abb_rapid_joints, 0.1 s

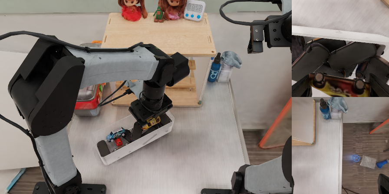R joints -12 77 99 -85 -5 -11, 271 -271 319, 47 0 -88, 1 -100 1, 98. L joints -47 101 72 -63 -5 -86, 221 17 80, 5 8 -100, 64 -77 -3, 65. Camera -158 1 661, 62 4 -78, 4 -100 -2
T_ROB_R: MoveAbsJ [-12.1,76.5,99.0,-85.0,-5.4,-11.4], vmax, fine, tool0;
T_ROB_R: g_MoveTo 98.2;
T_ROB_L: MoveAbsJ [-46.8,100.5,71.8,-62.5,-5.3,-86.2], vmax, fine, tool0;
T_ROB_L: g_MoveTo 65.1;

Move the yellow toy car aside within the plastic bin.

T_ROB_L: MoveAbsJ [-47.3,101.3,69.9,-60.8,-5.5,-86.9], vmax, fine, tool0;
T_ROB_L: g_MoveTo 61.6;
